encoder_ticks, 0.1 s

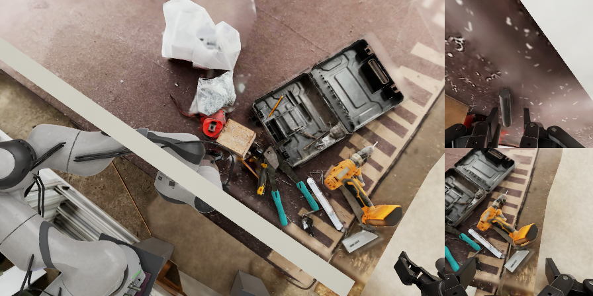R joints -13 -50 -23 -151 -3 128 -31, 349 -462 388, 48 1 -88, 0 -100 -1, 88. L joints -113 -79 101 -151 122 91 55, 450 140 21, 43 28 -86, -59 81 -3, 35. Camera 292 2 1257, 16 6 -99, 36 -93 0
1902,1476,1786,324,2009,3504,1699,88,757,1150,3202,334,3436,3080,2678,35

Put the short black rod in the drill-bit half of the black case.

1902,1476,1786,324,2009,3504,1699,88,741,1145,3218,350,3463,3089,2665,34
